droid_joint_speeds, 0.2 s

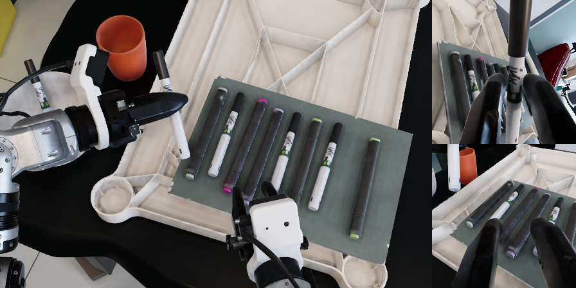R joints -33 -37 54 -20 49 21 -22, 300 42 128, 68 67 -31, 70 -72 -3, 22. L joints -14 21 35 -9 -73 70 -2, 338 182 166, 84 -48 -25, -13 -62 77, 13. Camera 92 -40 733, 36 23 -90, 54 -84 0

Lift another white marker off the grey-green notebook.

[-0.16, 0.10, -0.25, 0.02, 0.61, 0.58, -0.62, 0.69, -0.08, 0.42, 0.45, 0.08, -0.35, 0.49, 0.91, 1.00]
